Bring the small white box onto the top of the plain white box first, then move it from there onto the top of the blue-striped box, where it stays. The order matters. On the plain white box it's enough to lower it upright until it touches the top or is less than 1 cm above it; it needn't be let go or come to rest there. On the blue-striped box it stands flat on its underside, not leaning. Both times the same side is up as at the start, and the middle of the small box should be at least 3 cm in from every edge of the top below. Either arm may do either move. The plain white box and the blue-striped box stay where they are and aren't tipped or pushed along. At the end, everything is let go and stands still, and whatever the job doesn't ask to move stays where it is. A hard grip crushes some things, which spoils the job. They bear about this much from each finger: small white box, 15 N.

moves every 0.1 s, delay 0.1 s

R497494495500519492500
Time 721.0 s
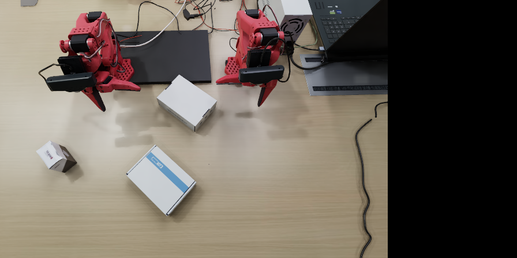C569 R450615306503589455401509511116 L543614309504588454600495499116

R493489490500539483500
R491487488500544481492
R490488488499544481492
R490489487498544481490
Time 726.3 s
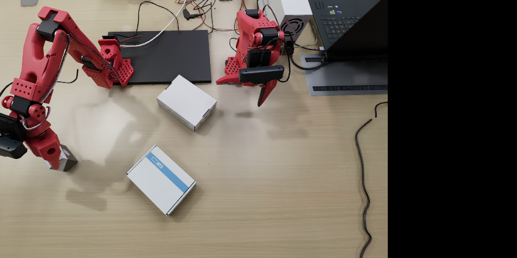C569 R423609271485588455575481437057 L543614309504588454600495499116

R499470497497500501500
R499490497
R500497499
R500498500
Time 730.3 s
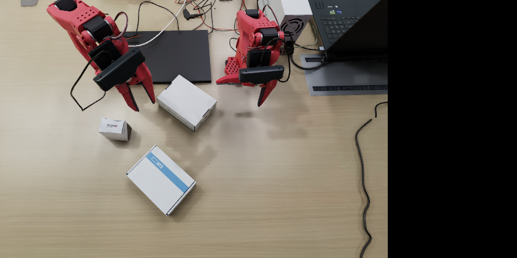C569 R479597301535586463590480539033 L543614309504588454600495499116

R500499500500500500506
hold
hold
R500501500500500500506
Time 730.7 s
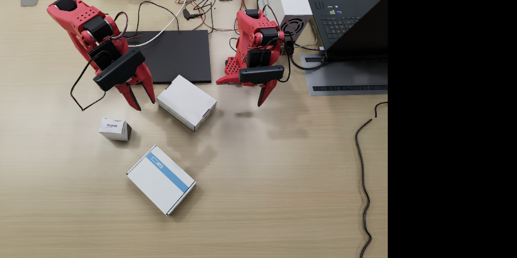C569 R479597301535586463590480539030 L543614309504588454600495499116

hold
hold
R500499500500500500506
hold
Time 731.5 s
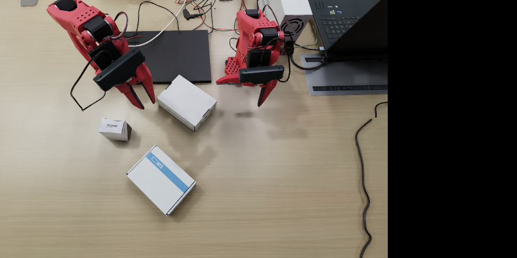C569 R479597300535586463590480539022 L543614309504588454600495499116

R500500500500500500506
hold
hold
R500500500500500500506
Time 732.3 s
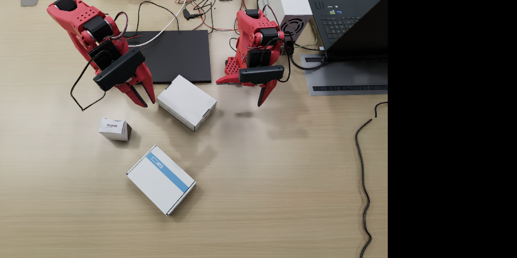C569 R479597300535586463590480539015 L543614309504588454600495499116

hold
R500500500500500500506
hold
hold
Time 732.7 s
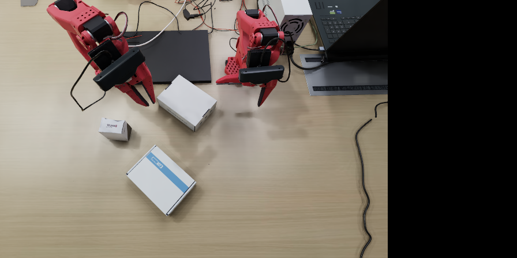C569 R479597300535586463590480539011 L543614309504588454600495499116

R500500500500500500506
hold
hold
R500500500500500500506
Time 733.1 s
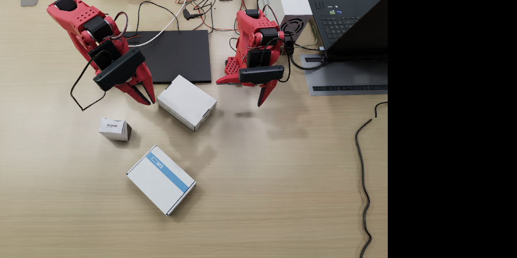C569 R479597300535586463590480539007 L543614309504588454600495499116

hold
hold
R500500500500500500506
hold
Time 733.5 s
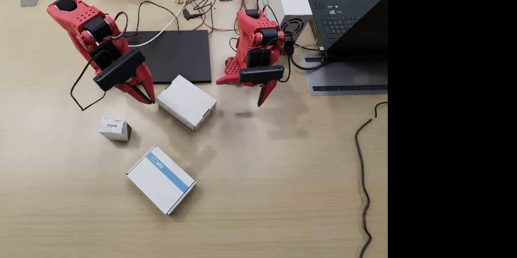C569 R479597300535586463590480539003 L543614309504588454600495499116

hold
R500500500500500500506
hold
hold
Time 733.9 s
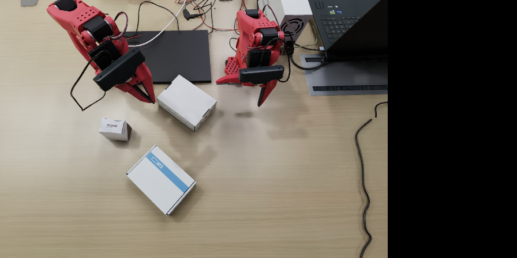C569 R479597300535586463590480539000 L543614309504588454600495499116

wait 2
R496501498494484509514
R492501497487469517509
R490500496486465519513
R489501496487466519508
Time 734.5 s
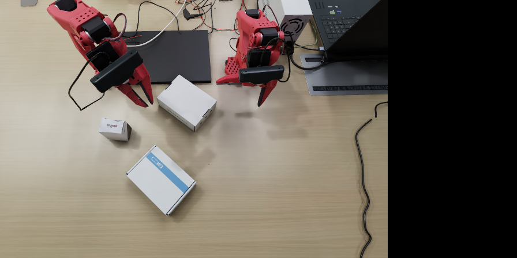C569 R477597299532587463571504570011 L543614309504588454600495499116

R489501496487466519514
R489501496488466519510
R490501496489466519514
R490501496489466519510
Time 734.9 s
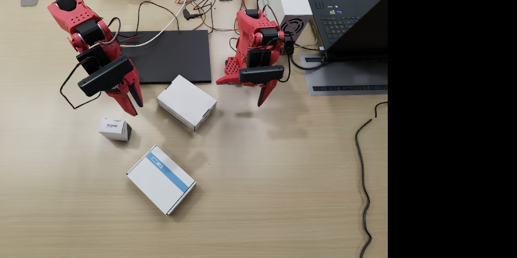C569 R473598297526588461521534591027 L543614309504588454600495499116

R489502497490466520514
R490502497491466520510
R490502496492466519514
R489502496492466520510
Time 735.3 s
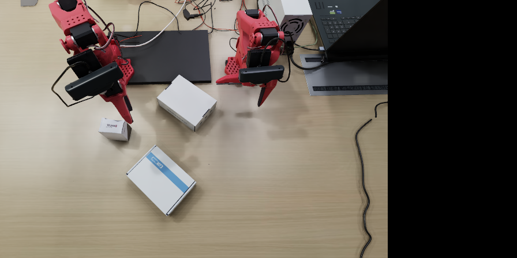C569 R469598295521589459462546580043 L543614309504588454600495499116

R490503497493465520515
R490503497494465519510
R490503497495465519513
R490504497496465520509
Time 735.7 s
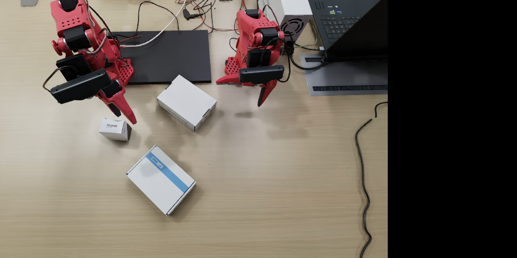C569 R464599294515590458415534541059 L543614309504588454600495499116

R490504496496465519505
R490503496497464519500
R491503496497463519500
R491502495497463518500
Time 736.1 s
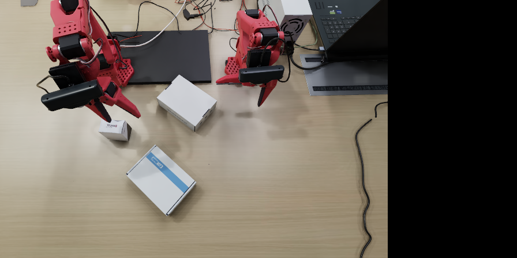C569 R460601293510592462401505487064 L543614309504588454600495499116

R490503495497463518500
R491503494497463517500
R491503495498462517500
R491502495498461517500
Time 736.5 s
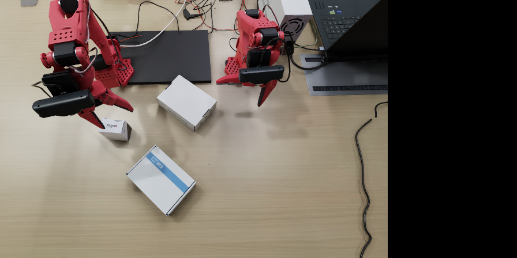C569 R456603291506593464427480435064 L543614309504588454600495499116

R491502495498460517500
R491503495499460516500
R495502496500479509500
R499500498499496502500
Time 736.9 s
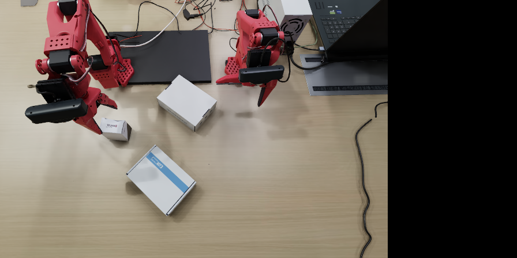C569 R453604290504594466473468409064 L543614309504588454600495499116

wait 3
R500499499
R499499499
R500509500
R501518501
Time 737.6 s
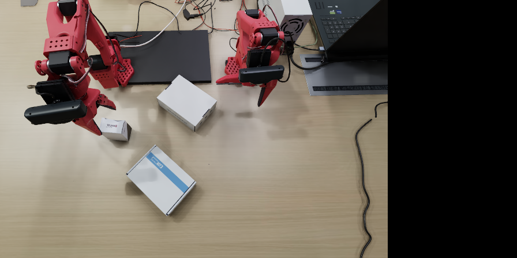C569 R453605288505593463473466410064 L543614309504588454600495499116

R500520503
R500510502
R501508502501499500500
R501510502
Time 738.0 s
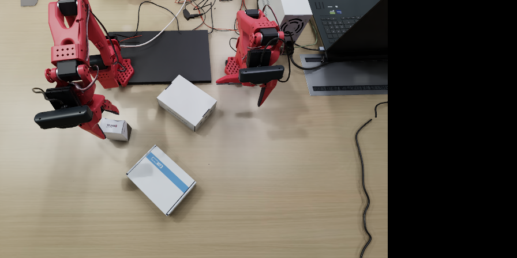C569 R453610289505593463473465410064 L543614309504588454600495499116

R501510503
R501509502
R501507502
R501508503502499500500
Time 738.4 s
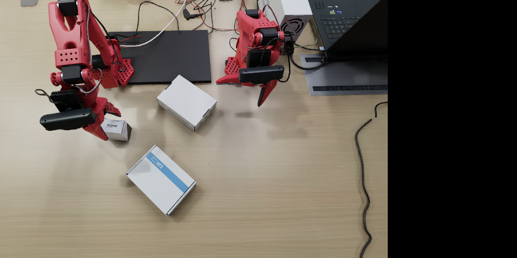C569 R453613289505593463473465410064 L543614309504588454600495499116

R501508503
R501508503501498501500
R500505502501499500495
R500503502502500500495
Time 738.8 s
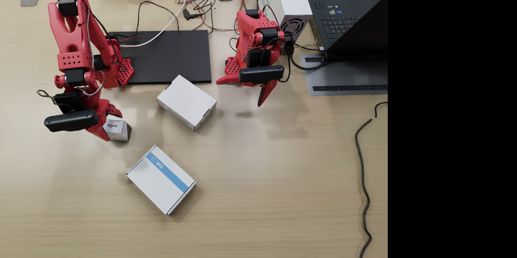C569 R453615289505593463473465410063 L543614309504588454600495499116

R501502502501499500492
R500501501501499500492
R500500501501500500492
R500501501501500500492
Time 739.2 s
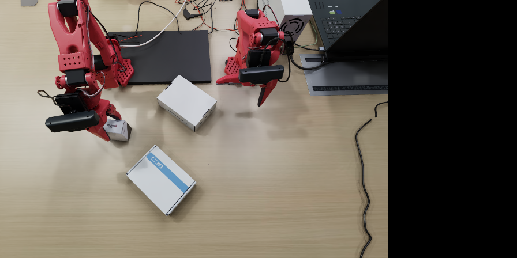C569 R453616289505593464473466410053 L543614309504588454600495499116

R500501500500499500492
R500500500500500500492
R500500501501500500492
R500500500500500500492
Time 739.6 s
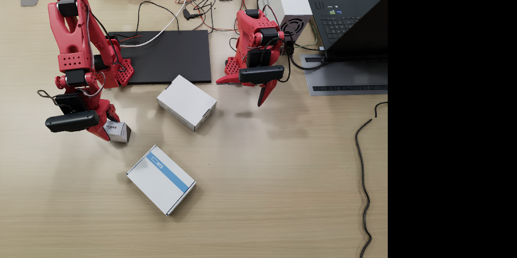C569 R453616290505593464473466410043 L543614309504588454600495499116

R500500500500500500492
R500500500500500500492
R500500500500500500492
R500500500500500500495
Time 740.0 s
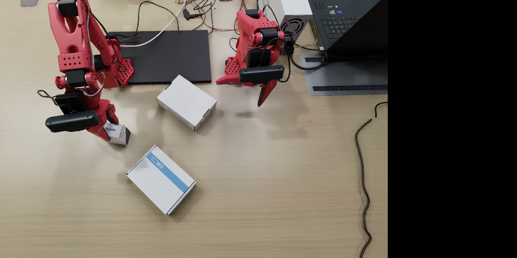C569 R453616290505593464473466410038 L543614309504588454600495499116

R500500500500500500506
hold
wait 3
R500490500
R500479500
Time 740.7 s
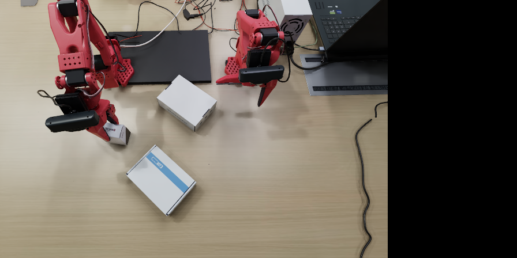C569 R453616291505594467473469409038 L543614309504588454600495499116

R501466498
R501456497
R500471497496500500500
R500490497497500500500
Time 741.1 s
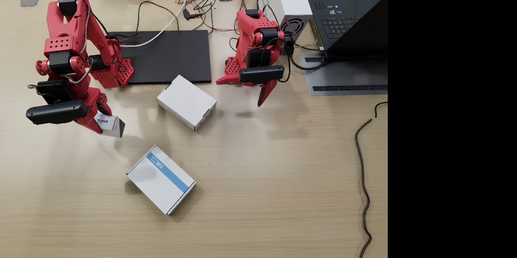C569 R453603290504594466473468409038 L543614309504588454600495499116

R500498499
hold
R500498500
R500498499
R512494505499492500500
R523490511499484500500
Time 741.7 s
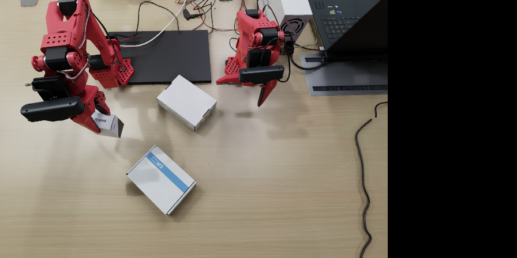C569 R455602291506594467477469408038 L543614309504588454600495499116

R533492515499477500500
R539495518499472500500
R541497521499470500500
R541498521499470500500
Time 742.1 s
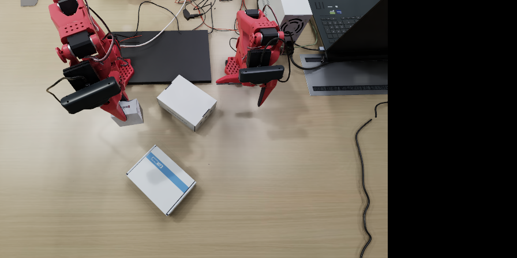C569 R471600298518594471514468406038 L543614309504588454600495499116

R544499522500470500500
R547501523500470500500
R545502521499474499500
R541503519499478499500
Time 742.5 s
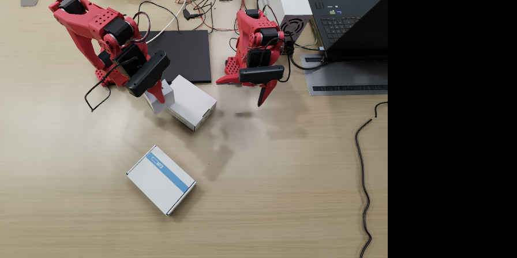C569 R490600308529594481552468421038 L543614309504588454600495499116

R530507514500485500500
R520511509500491500500
R512511505500495499500
R507510504500497499500
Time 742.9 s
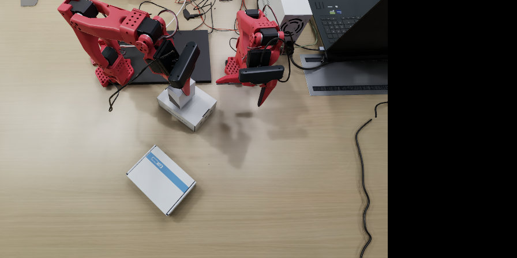C569 R500603312533593485563466430038 L543614309504588454600495499116

R503509502
R501509502
R500506501
R500503501
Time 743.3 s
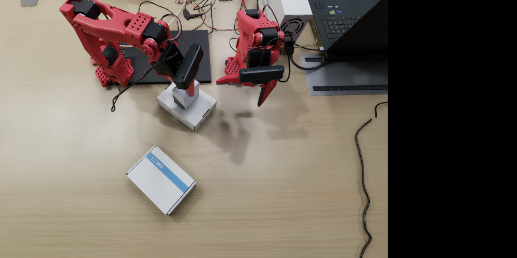C569 R501605312534593485563466431038 L543614309504588454600495499116

R500502501
R500502501
R500502501
R500502501
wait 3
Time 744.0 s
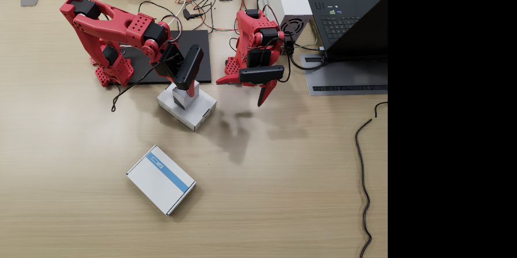C569 R501605312534593485564466431038 L543614309504588454600495499116

hold
R497492494500503500500
R494482487500507500500
R489481470499515499500
R484486456499522499500
R480493452500524500500
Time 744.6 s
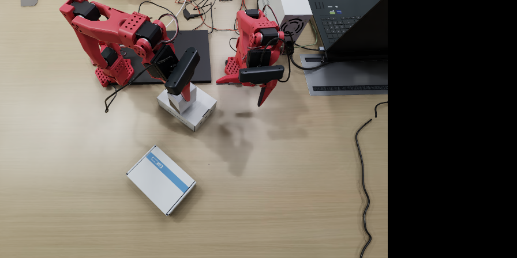C569 R497600303529593480550467420038 L543614309504588454600495499116

R479497450499524499500
R478499450499523499500
R479498450499521499500
R482500456498517499500
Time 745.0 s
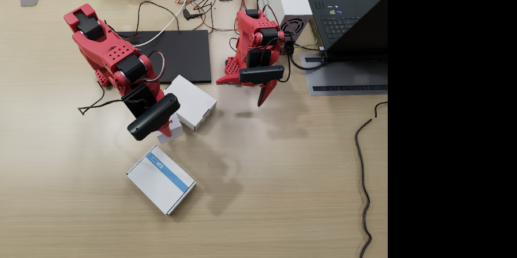C569 R488601282521594471522467408038 L543614309504588454600495499116

R483503461498514499500
R487505472498510499500
R491506480498507499500
R494506487499504499500
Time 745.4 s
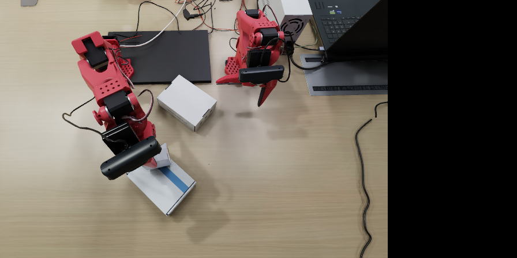C569 R483604270517593468508466406038 L543614309504588454600495499116

R495506491499503500500
R497504494
R497504495
R497503498
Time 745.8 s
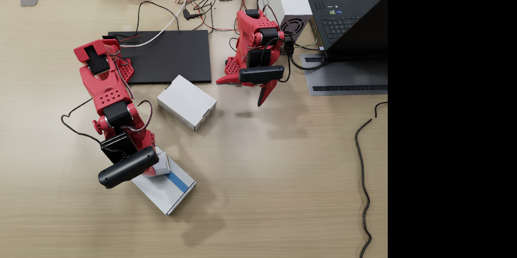C569 R483605267517592466505464407038 L543614309504588454600495499116

R497502499
R497502499
R496502499
R496502499
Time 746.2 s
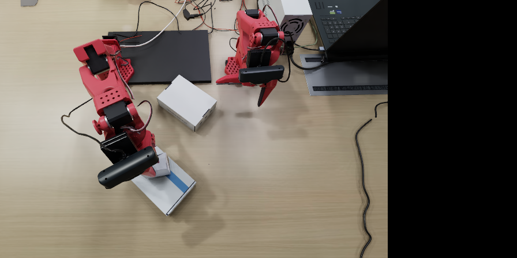C569 R483605267517592465505464407038 L543614309504588454600495499116

R497502499
R497502500
R497501499
R498501499
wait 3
R500500500500500500527
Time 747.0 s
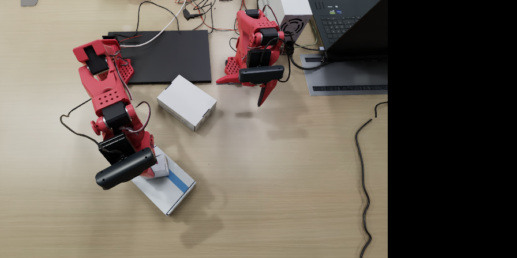C569 R482605266517592465504464407038 L543614309504588454600495499116

R500501500500500500527
R501498500499500499519
R502496501499500499505
R502498500
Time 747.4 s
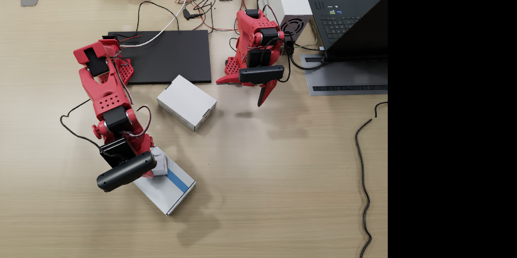C569 R481608267515593468504467406064 L543614309504588454600495499116

R502497500
R501497500
R501485498495500497500
R501472496491501495500
R493467513492500496500
R486466529494500497500
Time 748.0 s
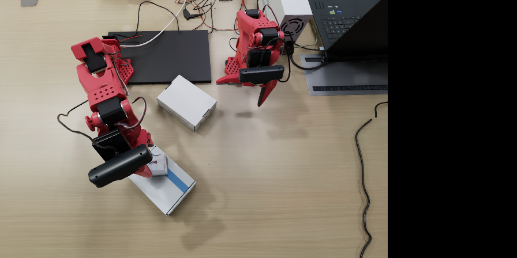C569 R480597268520589458502457410064 L543614309504588454600495499116

R490484521
R497501506
R500503501
hold
